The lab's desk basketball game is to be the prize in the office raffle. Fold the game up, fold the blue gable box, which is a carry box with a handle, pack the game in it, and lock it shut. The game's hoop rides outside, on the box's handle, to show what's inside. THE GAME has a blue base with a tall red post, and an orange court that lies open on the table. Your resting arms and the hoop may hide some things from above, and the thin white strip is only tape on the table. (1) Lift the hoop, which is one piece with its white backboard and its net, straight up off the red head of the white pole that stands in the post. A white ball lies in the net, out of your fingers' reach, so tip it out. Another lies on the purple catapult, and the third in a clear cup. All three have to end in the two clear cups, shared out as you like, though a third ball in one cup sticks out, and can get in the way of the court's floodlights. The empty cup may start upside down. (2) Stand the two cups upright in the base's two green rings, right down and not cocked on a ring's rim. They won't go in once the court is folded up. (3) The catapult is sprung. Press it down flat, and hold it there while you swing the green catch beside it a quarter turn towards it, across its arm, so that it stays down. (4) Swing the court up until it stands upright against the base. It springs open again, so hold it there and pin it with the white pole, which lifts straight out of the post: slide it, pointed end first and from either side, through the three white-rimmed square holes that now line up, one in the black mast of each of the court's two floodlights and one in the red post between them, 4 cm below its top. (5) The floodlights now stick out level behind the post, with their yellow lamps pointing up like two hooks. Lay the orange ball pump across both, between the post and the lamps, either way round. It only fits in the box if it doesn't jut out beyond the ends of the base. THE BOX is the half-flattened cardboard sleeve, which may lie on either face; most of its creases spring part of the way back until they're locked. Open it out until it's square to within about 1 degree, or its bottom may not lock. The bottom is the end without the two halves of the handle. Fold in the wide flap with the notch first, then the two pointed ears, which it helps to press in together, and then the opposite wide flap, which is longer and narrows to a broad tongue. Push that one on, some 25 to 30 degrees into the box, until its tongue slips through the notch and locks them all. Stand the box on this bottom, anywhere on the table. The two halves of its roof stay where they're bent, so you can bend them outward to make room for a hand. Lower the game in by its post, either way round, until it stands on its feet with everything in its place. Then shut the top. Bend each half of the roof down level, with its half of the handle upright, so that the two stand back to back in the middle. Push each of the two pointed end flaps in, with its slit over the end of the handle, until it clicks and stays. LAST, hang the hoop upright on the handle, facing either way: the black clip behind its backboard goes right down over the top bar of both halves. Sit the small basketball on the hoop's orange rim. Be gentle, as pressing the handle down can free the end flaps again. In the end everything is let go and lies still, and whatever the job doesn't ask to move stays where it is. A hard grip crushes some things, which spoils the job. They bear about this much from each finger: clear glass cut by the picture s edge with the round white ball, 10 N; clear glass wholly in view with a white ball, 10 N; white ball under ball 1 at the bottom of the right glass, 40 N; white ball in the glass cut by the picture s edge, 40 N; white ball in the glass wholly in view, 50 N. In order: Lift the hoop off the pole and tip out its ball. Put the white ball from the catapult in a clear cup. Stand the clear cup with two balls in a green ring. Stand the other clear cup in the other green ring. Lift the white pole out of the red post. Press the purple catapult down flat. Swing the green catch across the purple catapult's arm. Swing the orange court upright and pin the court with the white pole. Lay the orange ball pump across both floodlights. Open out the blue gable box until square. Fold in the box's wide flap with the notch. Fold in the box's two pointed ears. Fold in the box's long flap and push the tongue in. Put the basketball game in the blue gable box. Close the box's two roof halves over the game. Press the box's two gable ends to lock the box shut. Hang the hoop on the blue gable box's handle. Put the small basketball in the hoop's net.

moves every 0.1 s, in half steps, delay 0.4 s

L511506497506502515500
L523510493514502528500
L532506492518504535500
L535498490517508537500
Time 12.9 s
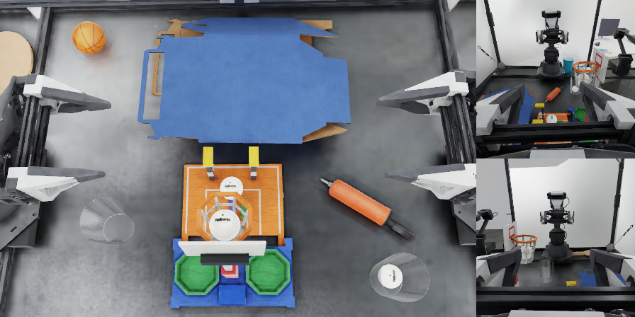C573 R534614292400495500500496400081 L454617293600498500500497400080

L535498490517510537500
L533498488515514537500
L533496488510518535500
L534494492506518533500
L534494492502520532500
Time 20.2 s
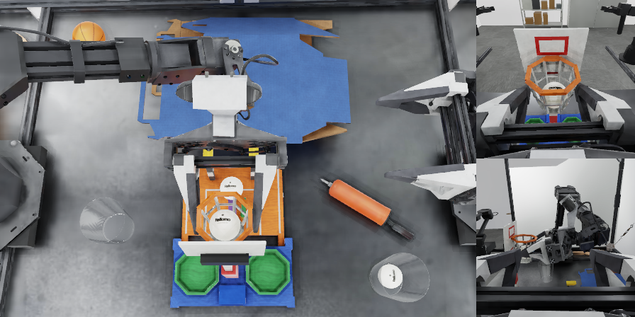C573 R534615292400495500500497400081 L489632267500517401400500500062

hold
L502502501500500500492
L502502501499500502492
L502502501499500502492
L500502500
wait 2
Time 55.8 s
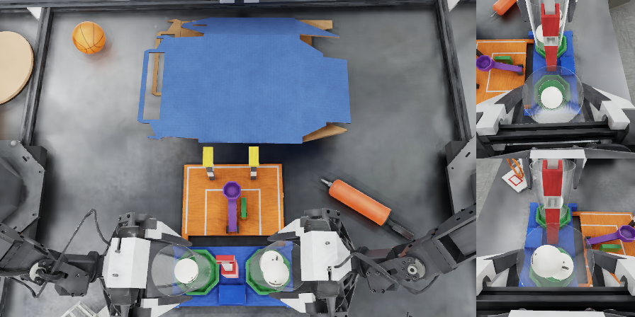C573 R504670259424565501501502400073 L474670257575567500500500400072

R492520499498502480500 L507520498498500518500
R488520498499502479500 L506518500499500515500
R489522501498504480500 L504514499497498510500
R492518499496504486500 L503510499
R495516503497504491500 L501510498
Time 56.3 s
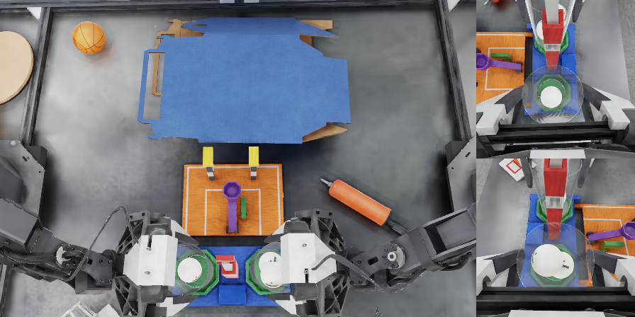C573 R502671259434575500502502400073 L476671258564577500500499400072

R497512501 L500508500
R497510501 L500508500
R497510501 L502508501
R497512501 L500506500
R498508499 L501502498
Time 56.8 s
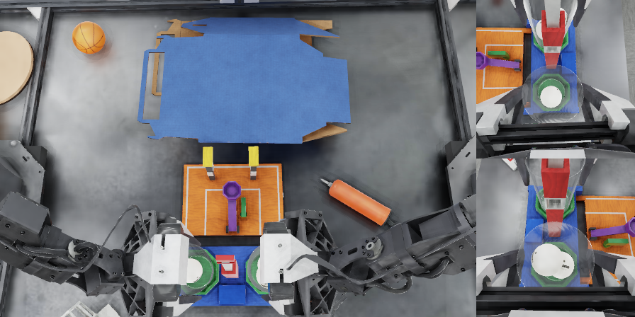C573 R501673259440580500501501400073 L477672258561579499502498400072

R499506502
hold
R502504501
R503504499
R503504499
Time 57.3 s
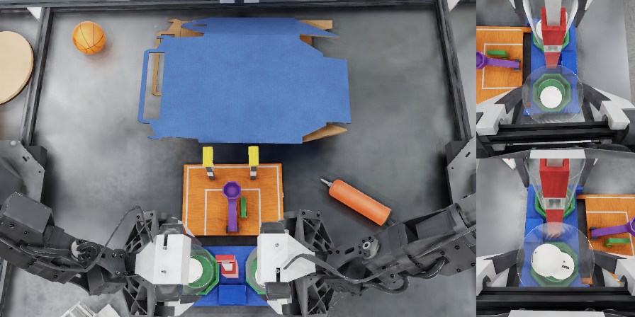C573 R501674259441581500500500400073 L477672258560580499501498400072

hold
R502502501501500498514 L498500499500500500504
R502504501
R501498498500500500505 L499500497500500500509
R498494499 L500500500500500500506
R499494497
R499494497
R499496497
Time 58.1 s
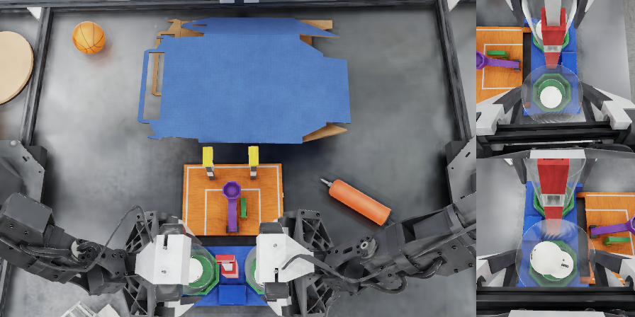C573 R501675259442581501501501400080 L477673258560580499501498400076

R499496497
R499496497
R499496497
R499494497
hold
R517474499 L481478500
R534448499 L465454499
R548438501499502502500 L454434500498498499500
R555442499498502499500 L453432497496496501500
R552456509497510495500 L460440500492488504500
R549468516497518491500 L469448505490482505500
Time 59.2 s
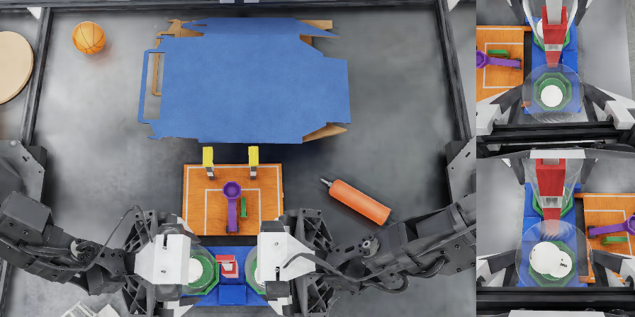C573 R502671260441581501499501400080 L475670258560580500501499400080

R546482526496528488495 L484452505485476508500
R543488529494532487495 L494450506481472506500
R539494534494536487495 L500454506479468508495
R539498536494540487495 L505456510476464509495
R536500539496542488495 L509458511473462510495
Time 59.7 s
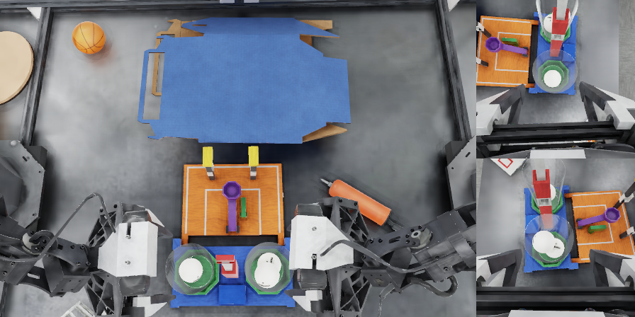C573 R511660262443582505491499400079 L467660259557582502509495401080

R532496538496542488495 L509458511473462510500
R530494537497542491495 L509460511473462512495
R527492538496544492495 L508460509473464512500
R527492540498544493495 L509462511472464514495
R526492542499544491495 L509466511474464515500
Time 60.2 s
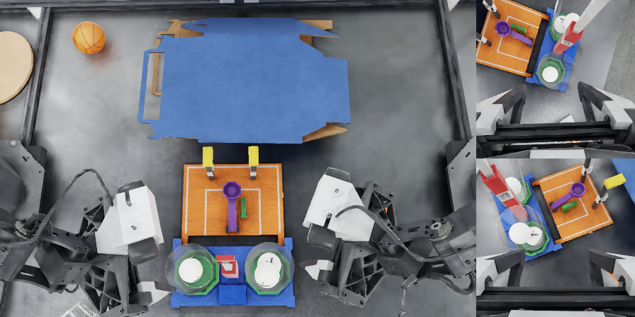C573 R519658270453587516461496408070 L467653260549587502534483407075

R527494540499544491495 L509468511474464517495
R527494540499546491495 L508468509474466517500
R525494540501546492495 L508466509471468518495
R527494540503544490495 L510466509471468518500
R517498526502528492495 L510466509469468517500
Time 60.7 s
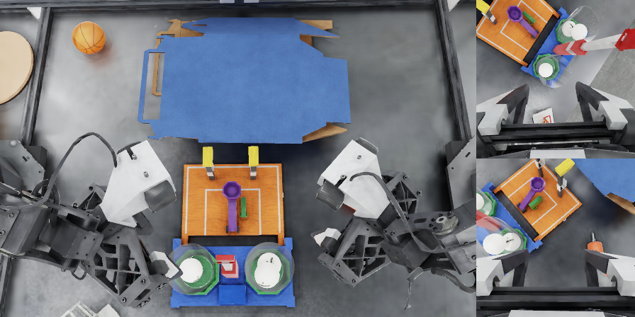C573 R526656278467590529430497429061 L468645263539592496561471427067

R508504515502512494495 L508466507469470517500
R503508505501504496495 L508464509468470519495
R501508504501502496495 L508464509468472519495
R501508504501502496495 L508464509468474519495
R501508504503502497495 L510462508468474519500
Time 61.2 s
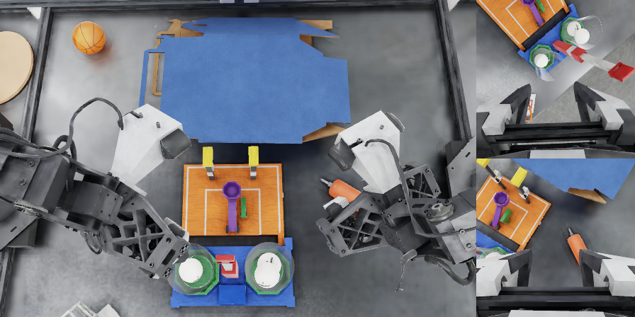C573 R531654284478591536414499449052 L470638265528595484580468450063

R499506504503500499495 L508462507466476520495
L508460507465478522495
L508458507463480522495
L508458509463480522500
L508456507462482521495
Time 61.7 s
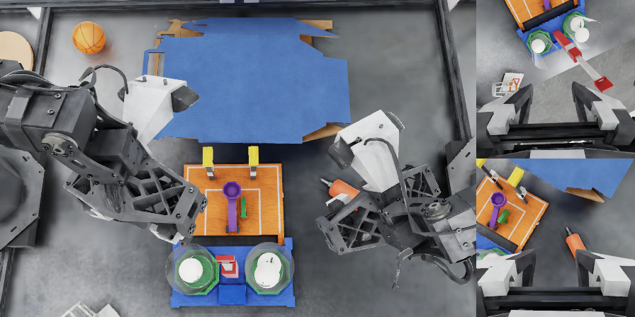C573 R531654284479591536414500450044 L471632267519593470592472472056

L508456507462486521495
L511458506462490521495
L513458504462492519500
L521464501467494518495
L526466498470494515500
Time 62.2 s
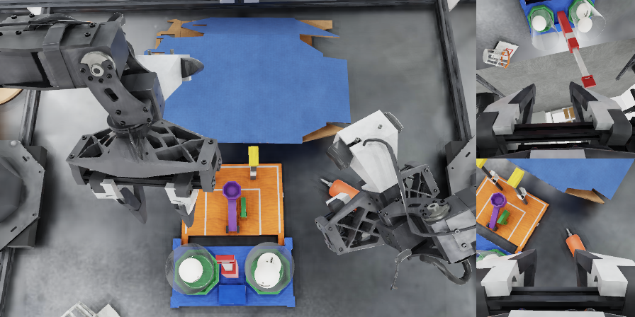C573 R531654285479591537414500450042 L473624270510585449598484492048

L537482489478498510500
L543490485484498505500
L537494483491500503500
L530496485494500500500
L525494481
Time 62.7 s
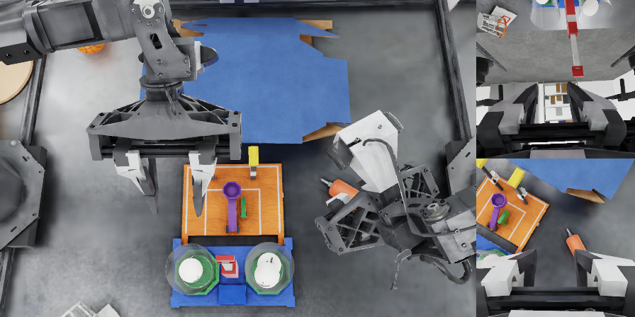C573 R531654285479591537414500450042 L477619271502572431600498500041

L523494482
L518494483
L516492484
L516492484
L516490484
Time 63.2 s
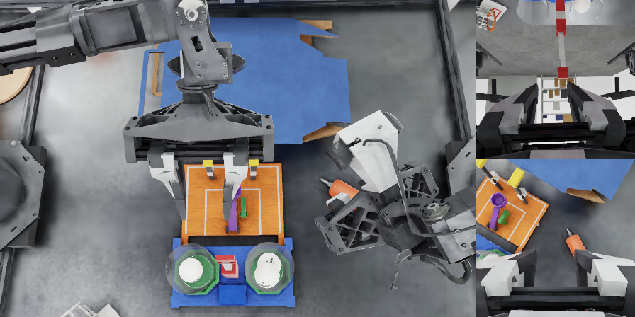C573 R531654285479591537414500449042 L485620270501569428600500501041

L514492483
L507488485
L502488488
L501486490
L499486489
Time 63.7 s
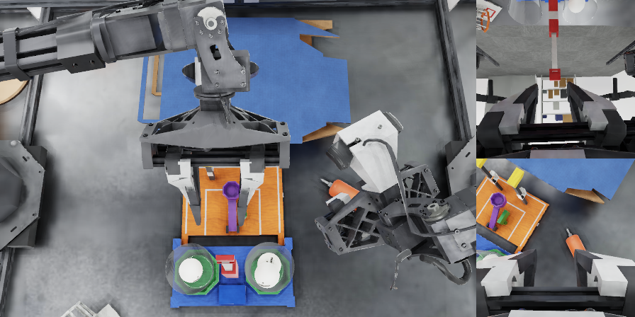C573 R531654285479591537414500449042 L489622268501569428600500501041

L499490491
L499492496
L499494497
L498496499
hold
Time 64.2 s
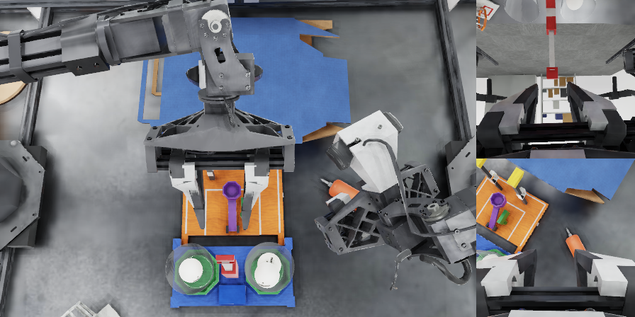C573 R531654285479591537414500449042 L490621267501569427600499501041

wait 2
L499508489
L501520477
L500528468
L497528470
L496518480
L496516486
L497512489
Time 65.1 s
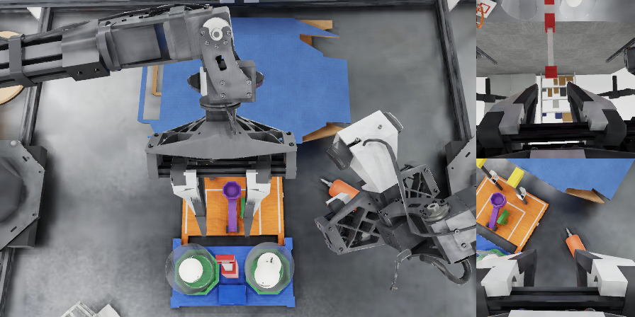C573 R531654285479591537414500449042 L490622265501568427600499501041

L496512486500500500500
L496510488
L494506492
L494506492
L495506490
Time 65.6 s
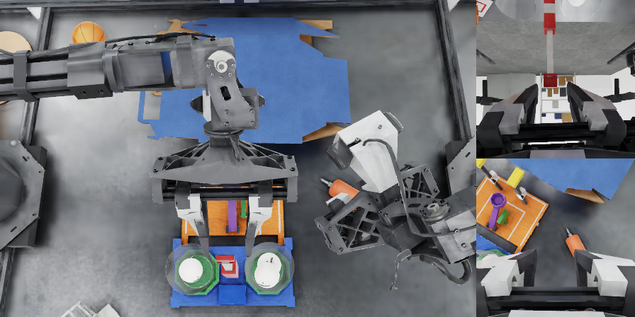C573 R531654285479591537414500449042 L490626260501568427600500502041

L494504492
L495500496501502498491
L496496501501500498491
L496496501501500498495
L494498500
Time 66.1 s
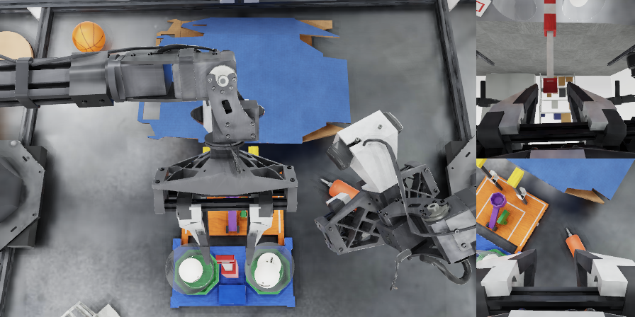C573 R531654285479591537414500449042 L491628258501568427600501502041

L496498501
L496498501
L497498501501502498491
L496500499500502500491
L500500500500500500491
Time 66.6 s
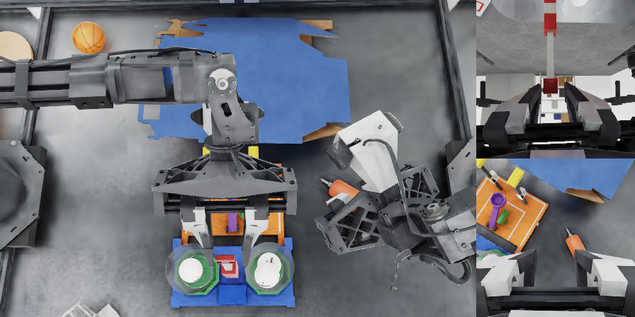C573 R531654285479591537414500449042 L490629258501568427600501502033

L500500500500500500495
L500498500
hold
hold
hold
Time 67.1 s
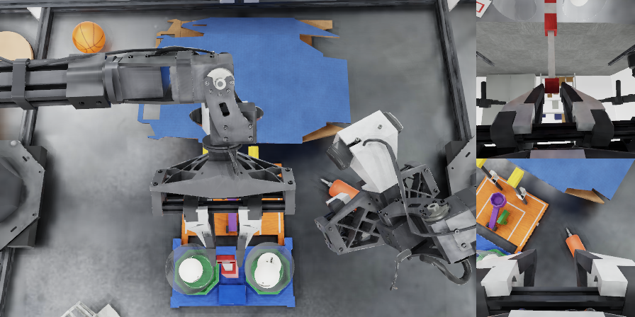C573 R531654285479591537414500449042 L490628258501568427600500502022

L500498500500500500491
L500498500500500500491
L500500500500500500489
hold
hold
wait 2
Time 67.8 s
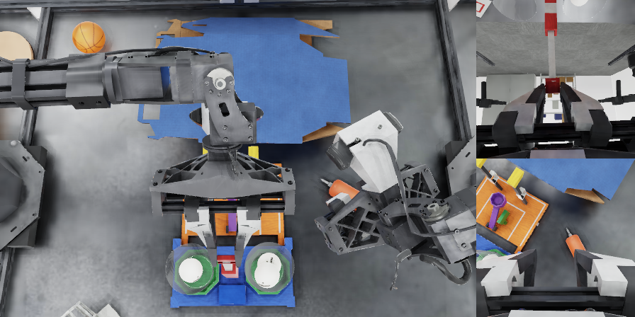C573 R531654285479591537414500449042 L490628258501568427600500502020

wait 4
L500480500
L500460500
L497446501
L496440501
L468454500
L441466500501500496490
L435480500
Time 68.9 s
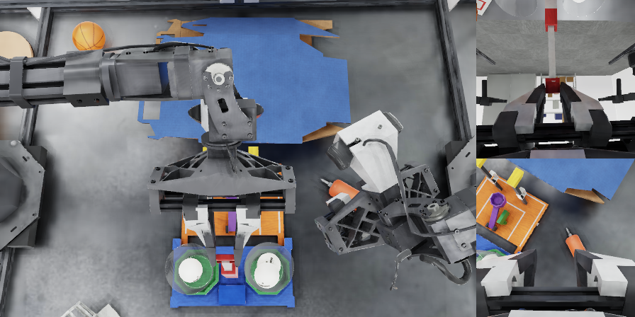C573 R531654285479591537414500450042 L490624258500568427600501501020

L441502500514500496490
L448520500525502494490
L453530497535504490490
L457536496540506488490
R498502499500502500500 L465540499540508486490
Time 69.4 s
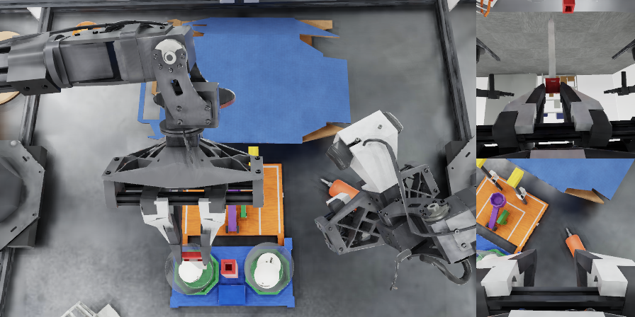C573 R531654285479591537414500450042 L480617258502569428600499501020

L468544500541510484490
R494500500501506498500 L470546501540512486490
R489500501501510498500 L470542501541516484490
R480498502499516497500 L472544501541518484490
R478500503499520497500 L472542501539518483490
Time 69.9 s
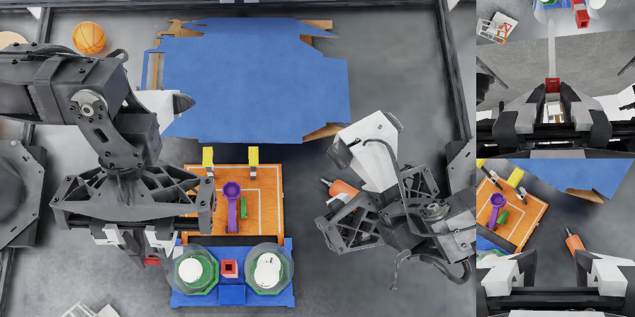C573 R531655285479591537414501450042 L470622256506585448599489495020

R471498505499524497500 L474544502539520483490
R469498505501528498500 L474542502537522483490
R463498505501532498500 L476542503537524483490
R460498506501534498500 L478542503537524485490
R458498507499534497500 L480538504535526484490
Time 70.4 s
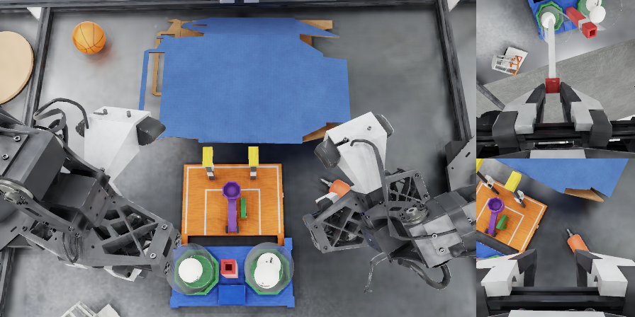C573 R527655285485591539409503459042 L461629255515596475595479476020

R458496507499534497500 L480538502533528482490
R458496507501534498500 L480538502533530482490
R456496505500536500500 L481538500533530483490
R456496505499536502500 L482536503531530483490
R458494505499536502500 L482538503531532483490
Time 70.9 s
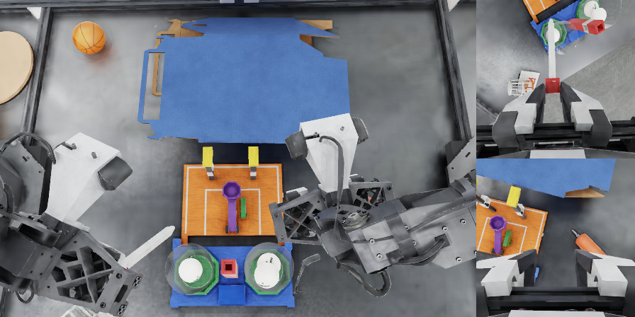C573 R520655286496591542402505480042 L455635254525597493585475455020

R458494507501536503500 L484536499531534483490
R456494507501536504500 L484536499531534483490
R456492507501534504500 L484536499529536482490
R456492507500534506500 L485534499529536482490
R458494507500534506500 L485534499527536482490
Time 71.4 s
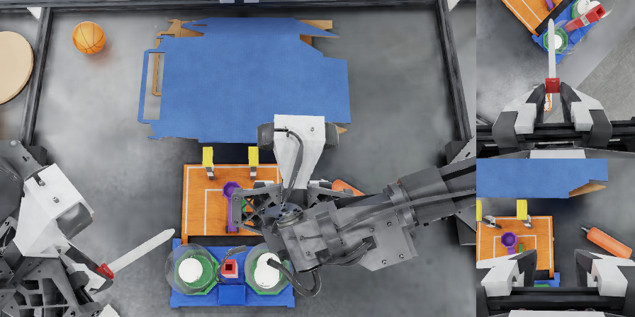C573 R510656286509590542401505509042 L448641254539592505566475429020

R458498507500534506500 L484534499529538482490
R463514509498526506500 L484534499527538482490
R468532513498520506500 L484532497527538482490
R479548514499512504500 L486532498524536485490
R487554515499506504500 L489528496521532486490
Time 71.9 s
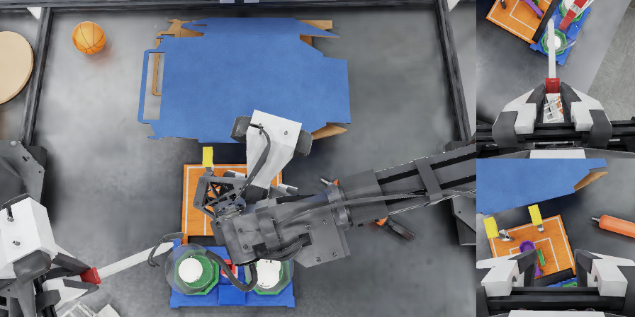C573 R501657287516590541405502531042 L444646253552585508544481412020

R491550514 L494524498519526487490
R497532510 L498522499515516492490
R499526510 L498520499515514494490
R499522508 L499520502514512496490
R499524508 L498516499513514494490
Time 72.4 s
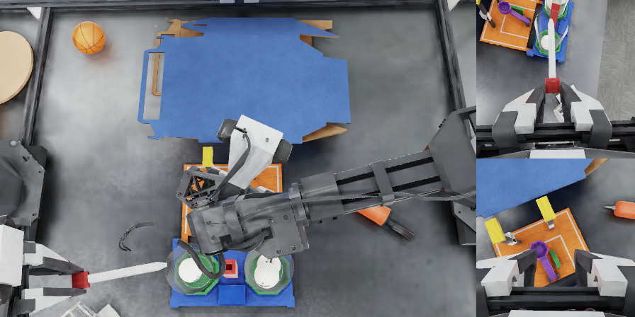C573 R495667289518590539409500541042 L439650253564577503518489402020

R499518508 L501516498512512496490
R501514509 L500518500512510496490
R501510509 L502518501511510497490
R501508509 L501516498511510497490
R501510509 L500516500511508497490
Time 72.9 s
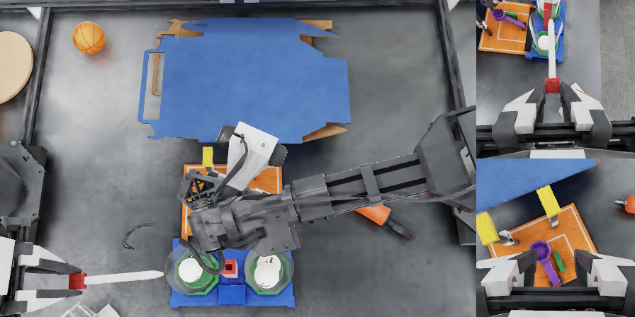C573 R495674290518591538409500541042 L438652253568574500508493401020

R501510509 L501516498511508497490
R502502507 L503514499509506497490
R503496505 L504512501509504499490
R504494506 L506512502509504499490
R504494506 L506514500509502499490
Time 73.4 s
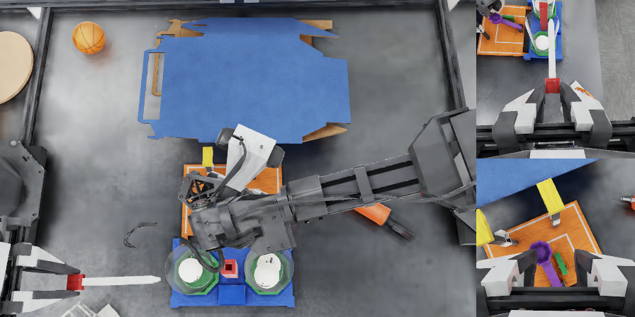C573 R494678291518591538409500541042 L437653252569572498503494400020

R503492505 L506512502509502499490
R503492505 L504512501508502501490
R501490504 L502508501
R501490504 L502506501
R499490502
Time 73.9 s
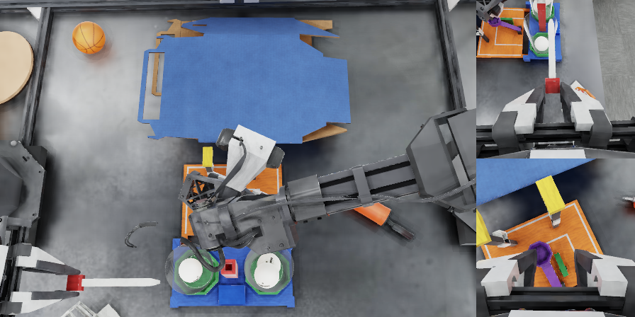C573 R494679291518591538409501541042 L437653252570571498501497400020

R498490499
R498492499
R498492499
R500494500
R498496499
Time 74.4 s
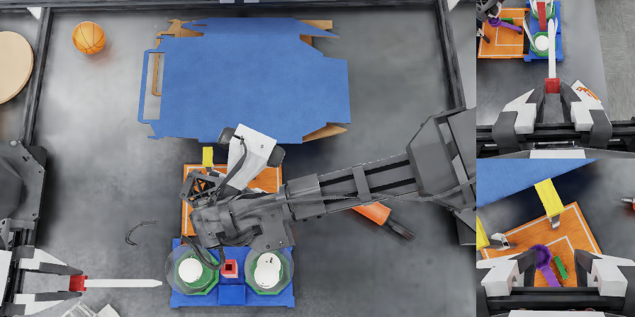C573 R495680292519590538409501542042 L437654252570572499500499400020

hold
hold
hold
R500514500
R500528500
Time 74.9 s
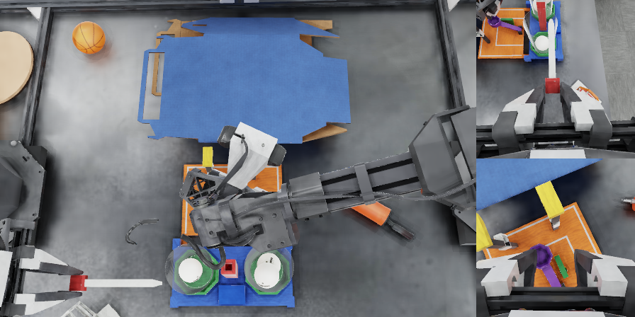C573 R495678292518591538409500542042 L437654252570572499500499400020

R501538504
R504546508
R505550510
R504552512
R504552512502500494500
R504552512502500494500
R506548508
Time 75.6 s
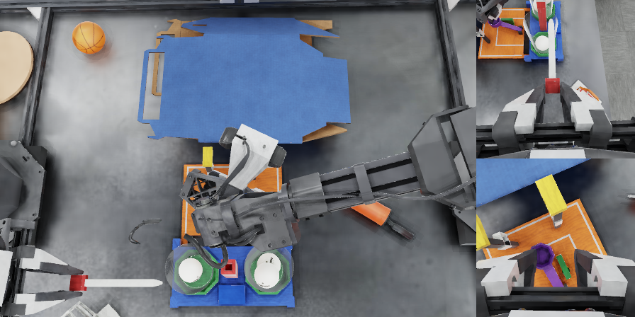C573 R494682292516591538409498542042 L437654252570572499500499400020

R506546508
R507538504500500494500
R505532504
R506530502
R505526504
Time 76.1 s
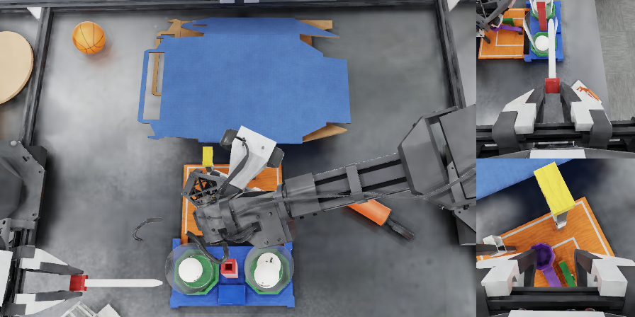C573 R494687294516591538409498542042 L437654252570572499500499400020

R503524503
R501522504499500496492
R499522504499498496492
R497520503499500496489
R496520501499498496493
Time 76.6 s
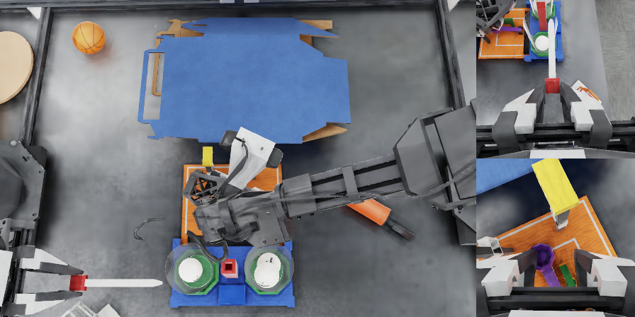C573 R494689295516591538409499542042 L437654252570572499500499400020

R496518501499498496491
R497520501499498496494
R496520501499498496492
R496520501499498496495
R498520499
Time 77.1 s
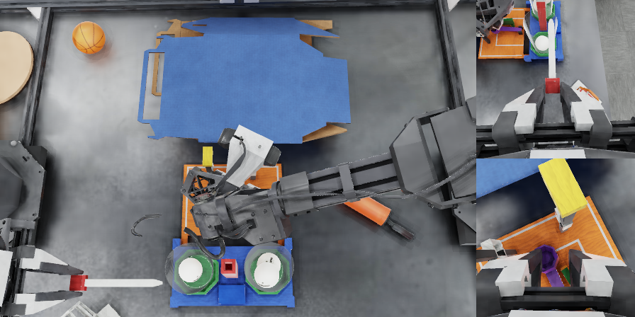C573 R493690296517591538410499543028 L437654252570572499500499400020

R500520500
R500520500
R499520497
R500520500
R501518498
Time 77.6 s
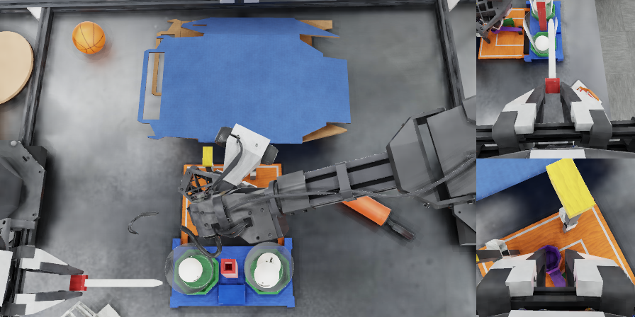C573 R492690296517591538410499543020 L437654252570572499500499400020

R500520500
R500520500
R501518498
R501518496
R501516496
R501516498
